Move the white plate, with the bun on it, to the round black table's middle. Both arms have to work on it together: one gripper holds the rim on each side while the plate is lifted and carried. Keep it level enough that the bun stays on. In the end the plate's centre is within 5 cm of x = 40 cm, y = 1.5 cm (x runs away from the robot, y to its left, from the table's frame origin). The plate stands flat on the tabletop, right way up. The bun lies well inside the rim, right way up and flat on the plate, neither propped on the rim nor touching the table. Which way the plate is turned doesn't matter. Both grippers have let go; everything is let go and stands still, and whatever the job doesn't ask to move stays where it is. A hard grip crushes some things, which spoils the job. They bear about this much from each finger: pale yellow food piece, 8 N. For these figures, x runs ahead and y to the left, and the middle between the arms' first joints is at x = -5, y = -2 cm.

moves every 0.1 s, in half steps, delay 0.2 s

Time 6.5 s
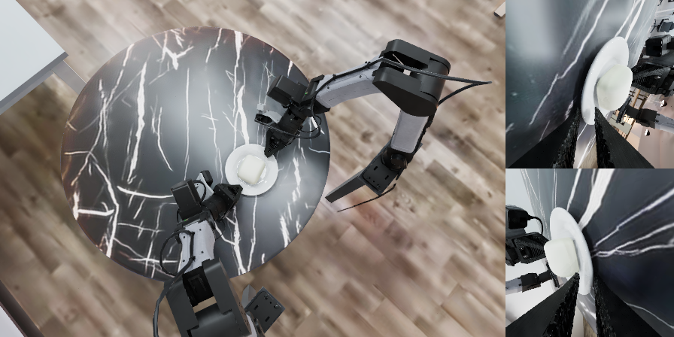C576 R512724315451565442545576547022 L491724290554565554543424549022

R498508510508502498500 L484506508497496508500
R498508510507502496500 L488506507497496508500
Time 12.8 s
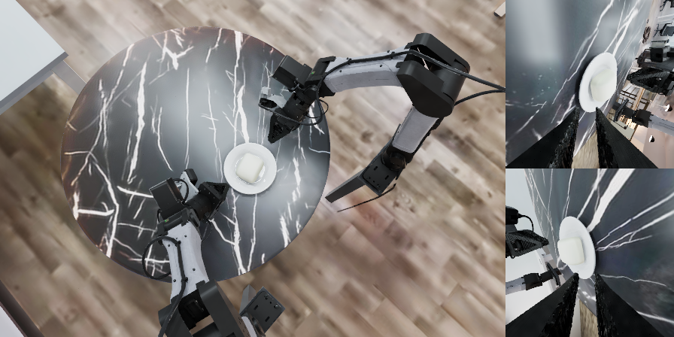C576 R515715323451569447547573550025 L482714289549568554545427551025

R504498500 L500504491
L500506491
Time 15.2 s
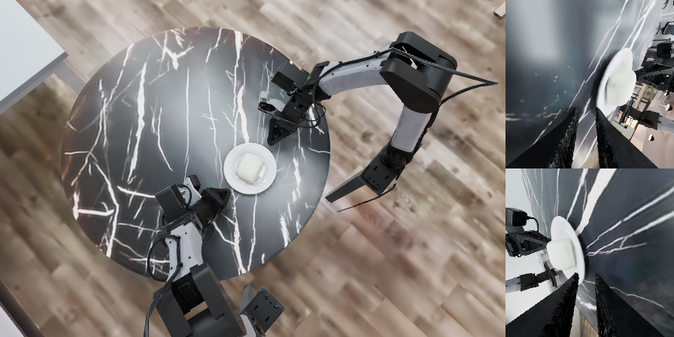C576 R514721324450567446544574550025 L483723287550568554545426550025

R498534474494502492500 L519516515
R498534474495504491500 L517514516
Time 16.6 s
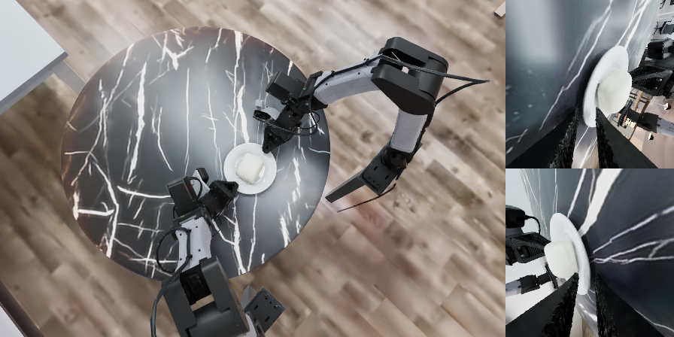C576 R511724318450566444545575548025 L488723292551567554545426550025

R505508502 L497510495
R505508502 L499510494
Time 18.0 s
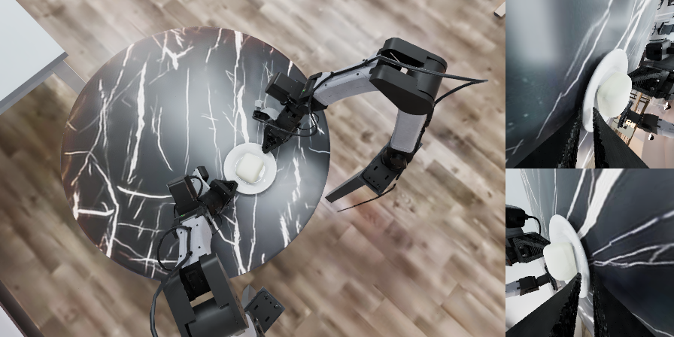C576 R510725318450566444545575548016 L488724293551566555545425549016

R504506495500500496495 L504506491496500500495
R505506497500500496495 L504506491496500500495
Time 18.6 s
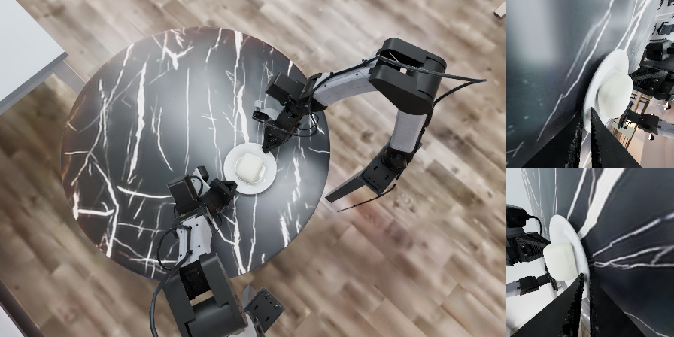C576 R510725318449566444545575548010 L488724293551566555545425549012

R505506497 L504506491
R504506498 L504506491
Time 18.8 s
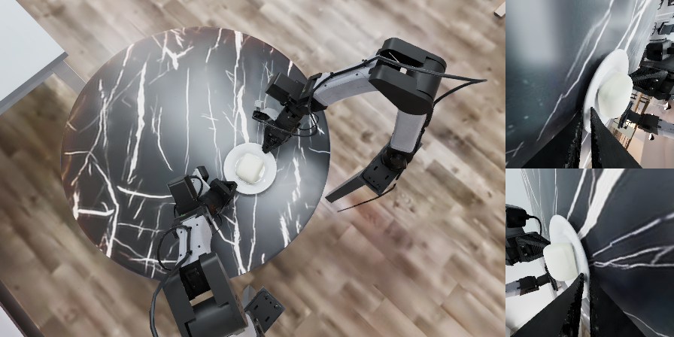C576 R510725318449566444545575548010 L488724293551566555545425549012

R504506498 L504506491
R504506498 L504506491
R504506498 L504506491
R504506498 L504506491
R504506498 L504506491
R504494498 L504496491
R504484498 L504484491
R502470499 L503470492
R502456499 L503456494
R502452499 L503452494
R499448503 L499448498
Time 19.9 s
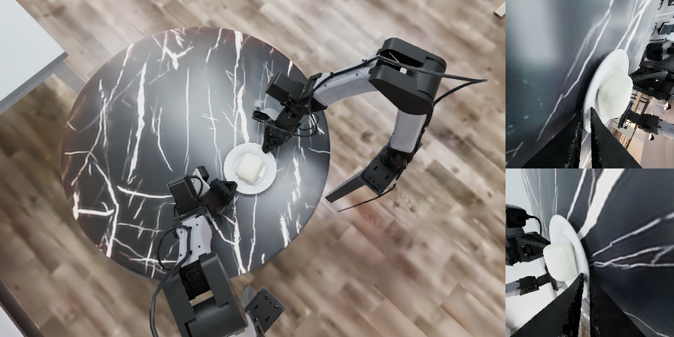C576 R511725318450566444546575548010 L488724293551567554545426550012

R491450509 L493448504
R487452514505502506500 L489450508506496503500
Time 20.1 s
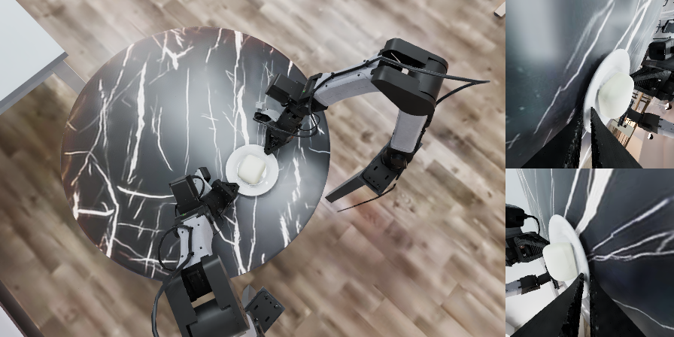C576 R512724316453567443548574547010 L490724291552568551545427552012

R483452516506502508500 L486452512509496504500
R482454516507502510500 L486452512511498503500
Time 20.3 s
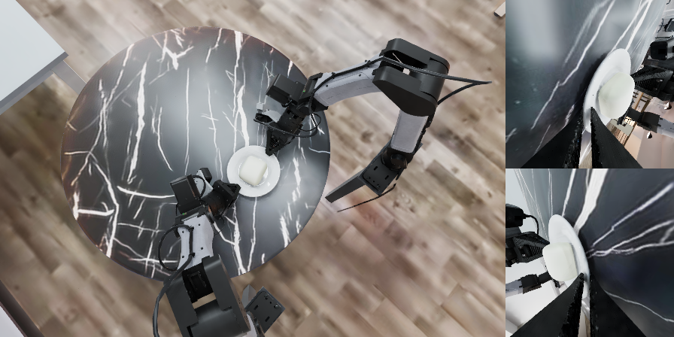C576 R513724316454567442549574546010 L491724291553569550544427553012

R480454517506502511500 L484452513511498503500
R480454517506502511500 L487452514511498503500
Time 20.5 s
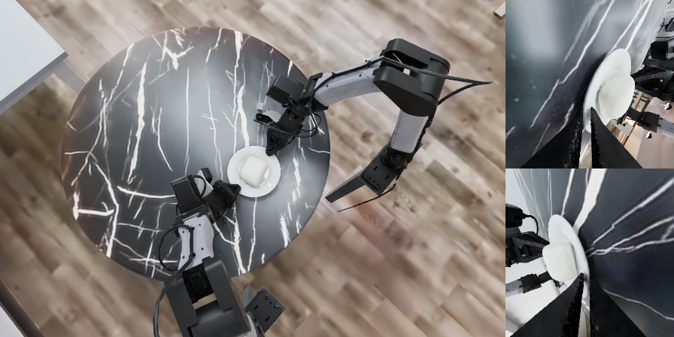C576 R513724316454567442549574546010 L491724291553569550544428553012

R481458515506500511500 L487456514511498503500
R483470511505500509500 L488468511508498503500
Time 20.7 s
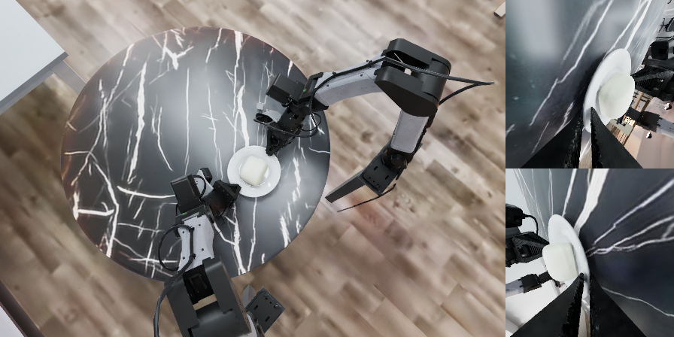C576 R513723316454568443549573547010 L490723291552569550545428553012

R489484506502500508500 L493482508507498501500
R493494504 L497492504
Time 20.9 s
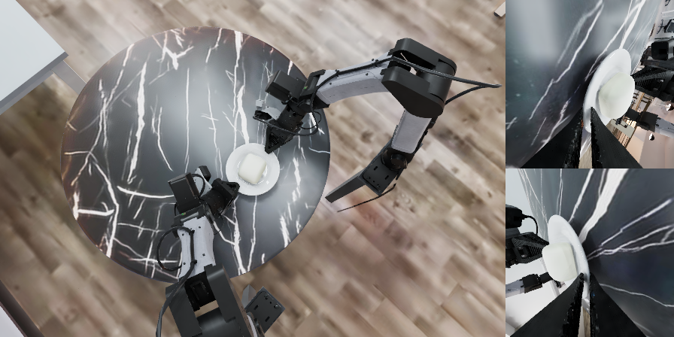C576 R512720317453568444548573548010 L489720292551569552546428551012

R496496502 L499494503
R496498502 L500496500
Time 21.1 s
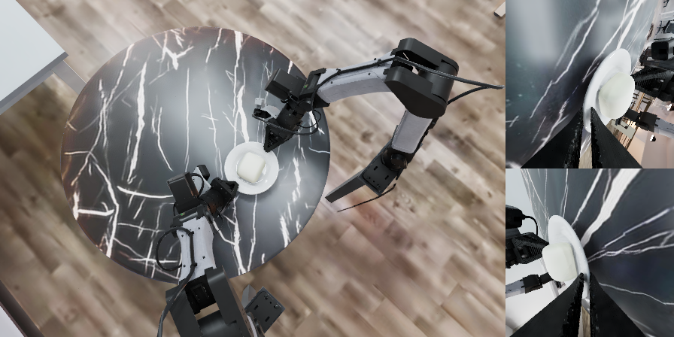C576 R511719317452568445548573549010 L489719292550569553546428551012

L500496500
L501496502
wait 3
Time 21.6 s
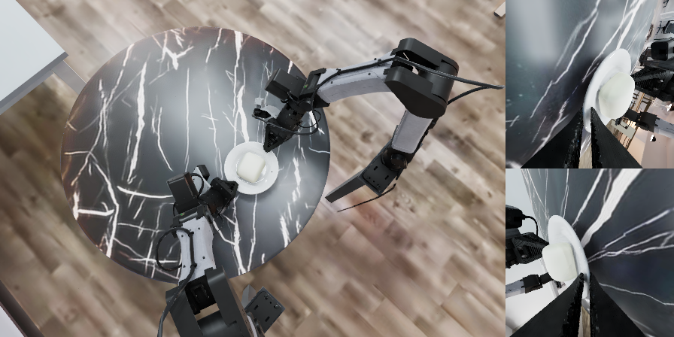C576 R511719317452568445547573549010 L489718292550569553546427551012

hold
L504500500
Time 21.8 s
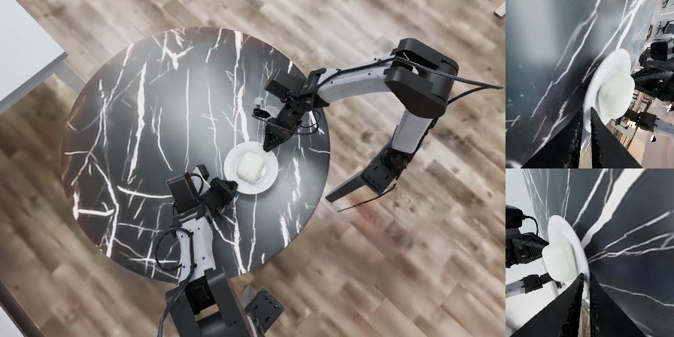C576 R511718317451568445547574549010 L488718292550569553546427551012

L504500500
L504500498
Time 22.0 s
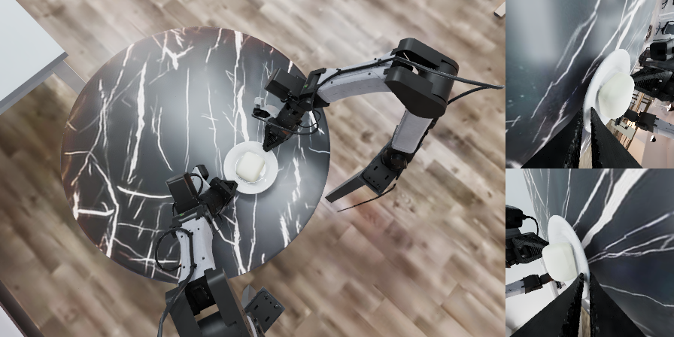C576 R511718317451568445547574549010 L488718292550568553546427551012

L504500498
L505500497
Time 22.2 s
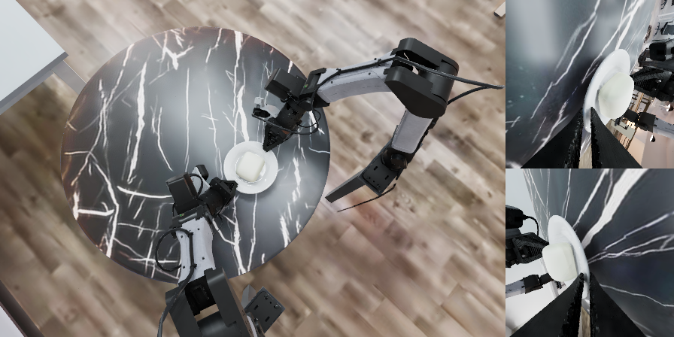C576 R511718317451568445547574549010 L488718293550568554546427550012

R485496506 L488496507
R467490515 L470492516
R442488528 L445488529
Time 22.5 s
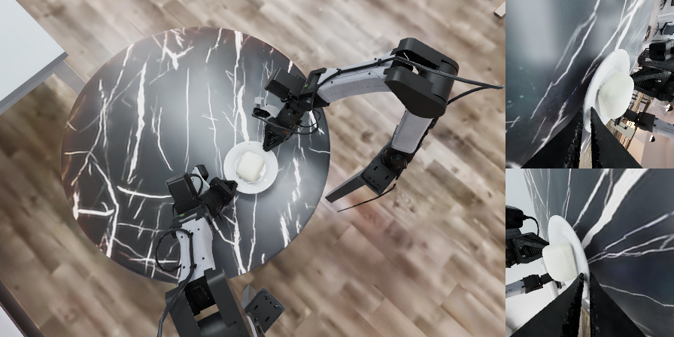C576 R511718317451567445547574549010 L488718293550568554545427550012

R425492537 L426492539
R433506531495498491500 L434504534495506498500
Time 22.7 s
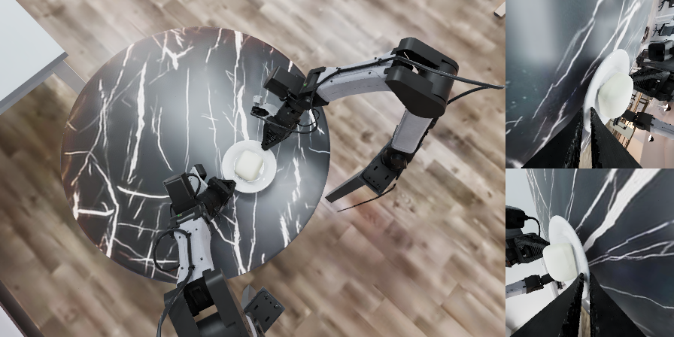C576 R508716319449567445545574549010 L486716294549567556545426550012

R441516524493498488500 L441516529491508496500
R443522521493496486500 L441520526491508496500
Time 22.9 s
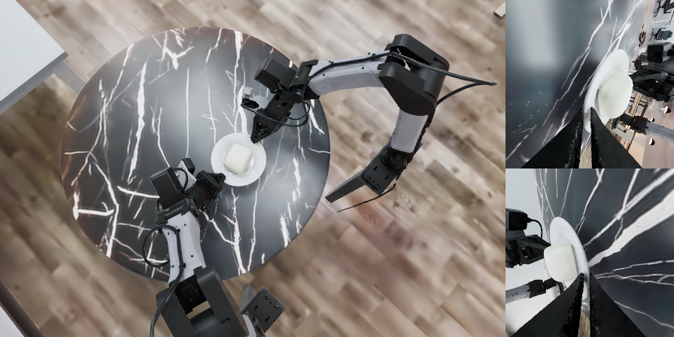C576 R500714323447566447543575550010 L478714298547567558545425549012

R447522519493496488500 L446522526491510496500
R443526521493496488500 L443526525492510497500
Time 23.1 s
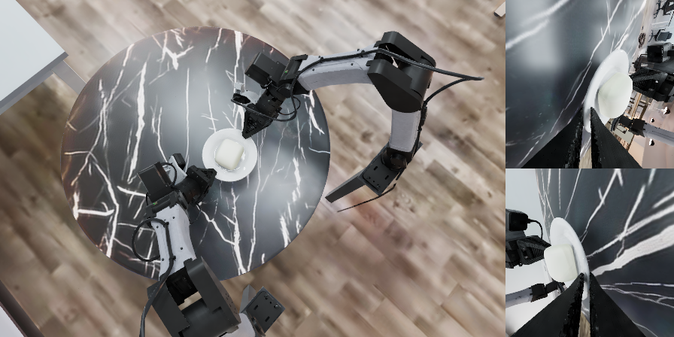C576 R494714326447566447543575550010 L472713301547567558544425550012

R443530521493496488500 L441530526492510497500
R447534519493496488500 L447534523492510497500
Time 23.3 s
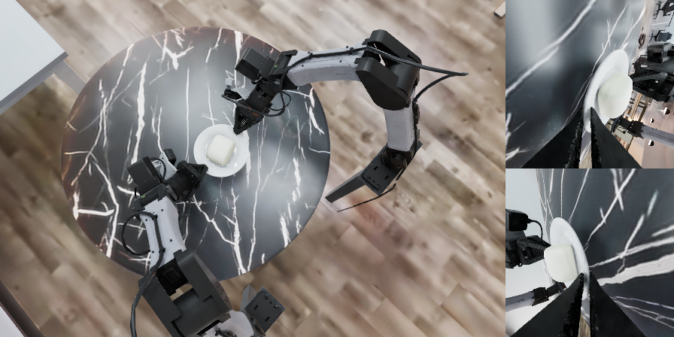C576 R487714330447566447543575550010 L465713305548567557544426550012

R456540514493496488500 L456540519491510496500
R468544508493496488500 L469542514491510496500
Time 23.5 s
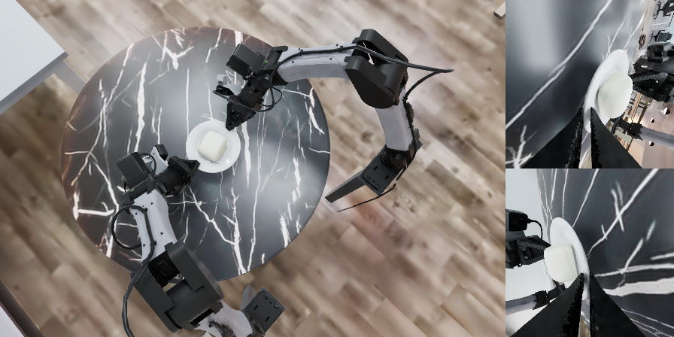C576 R480714333446566447543575550010 L459714308547567558545426550012

R475544504493496488500 L476544510493508495500
R485542497493496488500 L485540506494508497500
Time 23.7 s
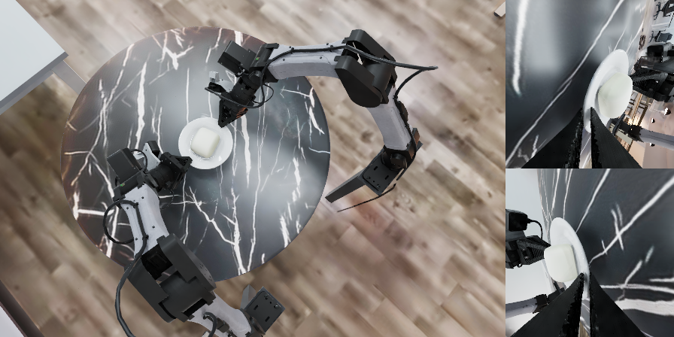C576 R477715335446566447543575550010 L456715309547567557545426550012

R492544493495496487500 L492542502494508497500
R497544490496496488500 L496544500494508497500
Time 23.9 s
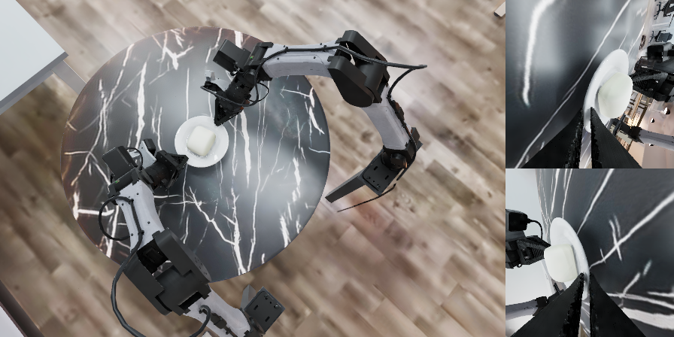C576 R474717337447566447544575549010 L452717311548567557545426550012

R498546492496496488500 L497546499494508497500
R500546491496496488500 L499546498495508498500
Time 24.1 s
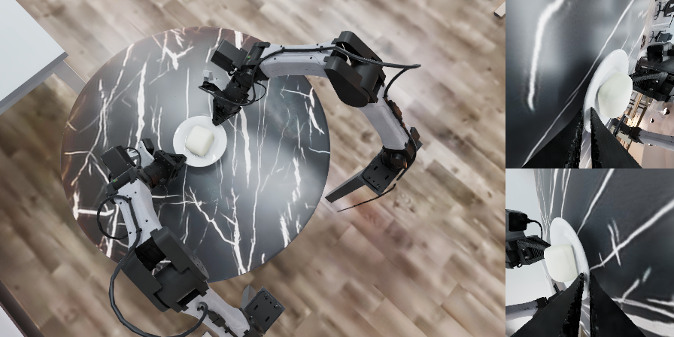C576 R473718337447566446544575549010 L451717311548567557544426550012

R502546490497496490500 L499546498495508498500
R503546489497496490500 L502546499496508500500
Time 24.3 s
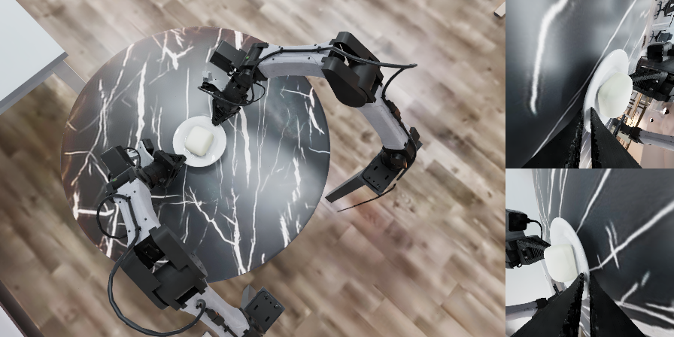C576 R473719337448566446545575549010 L451719311548567557544425550011

R503548489498496492500 L502546499496508500500
R502544490498496492500 L502542499496508500500
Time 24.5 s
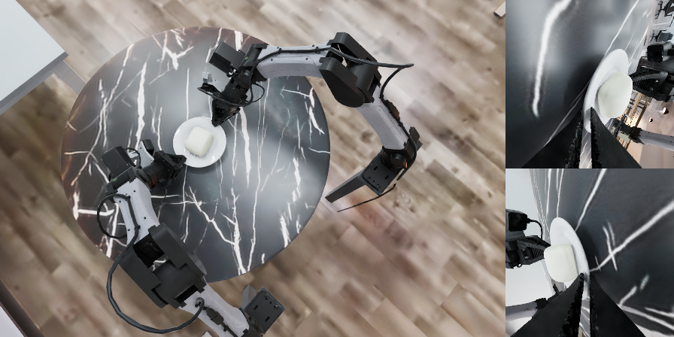C576 R473720337448566446545575548010 L451720311549567556543425550011

R502540490499496494500 L501538497496508502500
R500536491499496494500 L499534498496508502500
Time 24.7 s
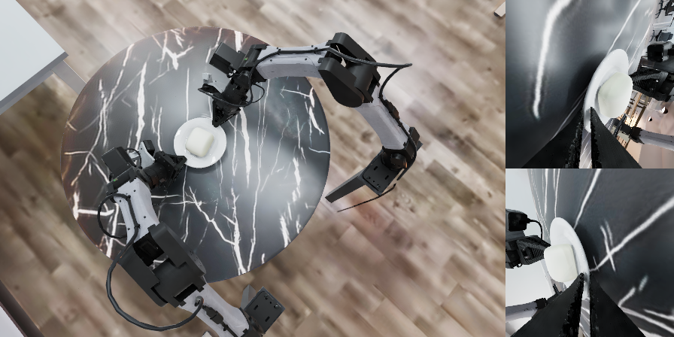C576 R473721337449566445546575548010 L451721311549567556543425551011

R500534491499496494500 L500532500496508502500
R500534491499496494500 L499532498496506502500
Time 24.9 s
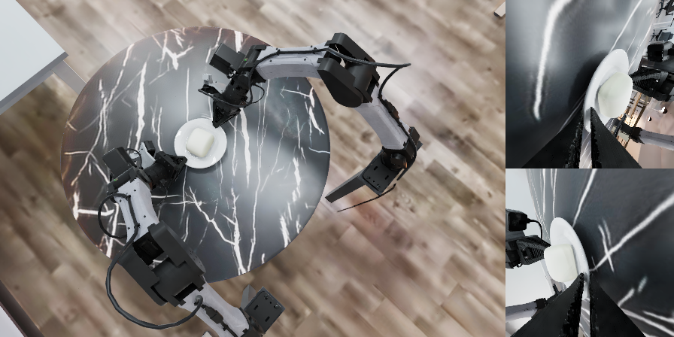C576 R473722337449566445546575548010 L452721311550567556543425551011

R500532491499496494500 L500532500496506502500
R502528490500496496500 L502528499496506502500
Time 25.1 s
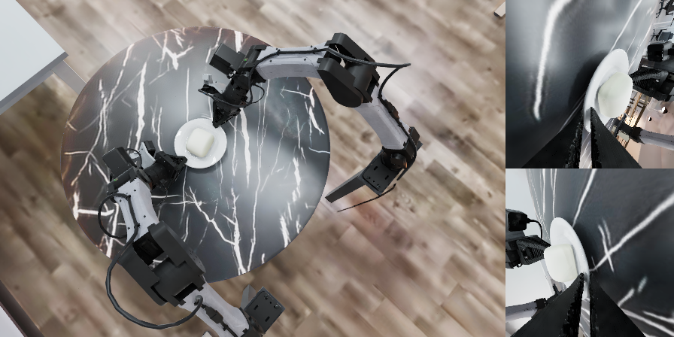C576 R473722337449566445546575548010 L451722311550567556543425551011

R503518492 L502516499499506503500
R503512494 L502510499
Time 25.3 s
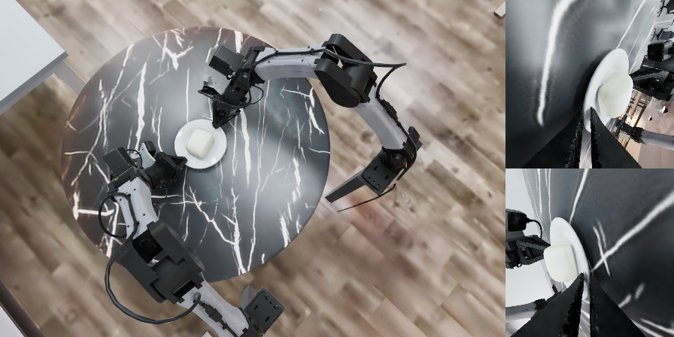C576 R473724337450566445547575547010 L451724311550567555544425550012

R504510495 L504510498
R504510495 L505510497
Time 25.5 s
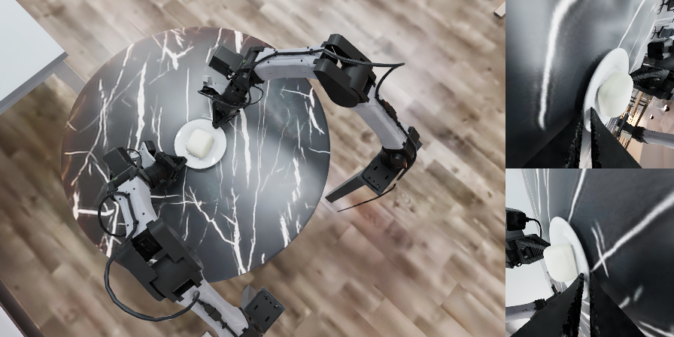C576 R473724337450566445546575548010 L451724312551567555545426549011

R506510495 L504510495
R505510497 L504508495
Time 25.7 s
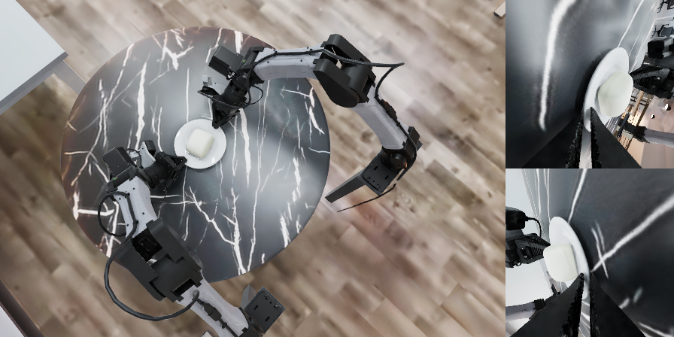C576 R473725337450566445546575548010 L451724312551567555546426548011

R505510497 L504508495
R504508495 L504508495
R503508496 L503508496
R503508496 L503508496
R504508498 L502508495
R504508498 L502508495
R503508496 L500508496
R503506496 L503508496
R503506496 L503508496
R503506496 L502508495
R503506496 L500508496
R503506496 L500508496
R503506496 L503506496
R503502496499500498514 L503504496497498499514
R502500495499500498509 L504502498497498499508
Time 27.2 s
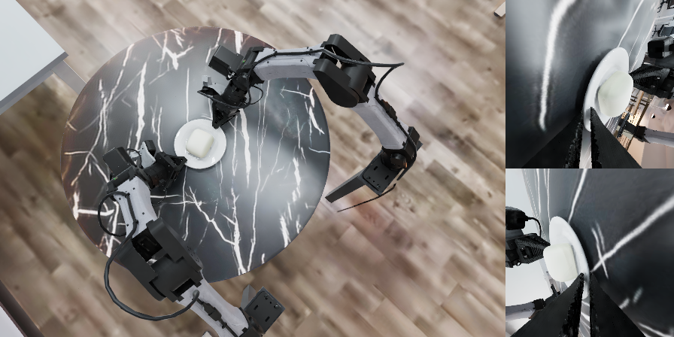C576 R473725337450567445546575548010 L451724312551567555546426548011

R505494502499500498508 L498496492497498499507
R514492509 L490494485
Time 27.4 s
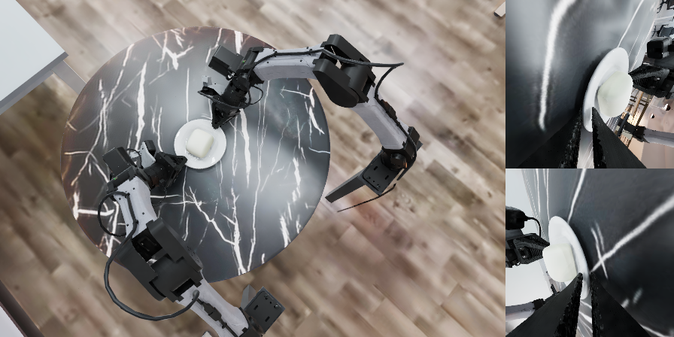C576 R472725337450566444545575548018 L451724312551566555545425548018

R528476524500502496508 L478478471496500502508
R540464538499504494507 L469466458495500503507
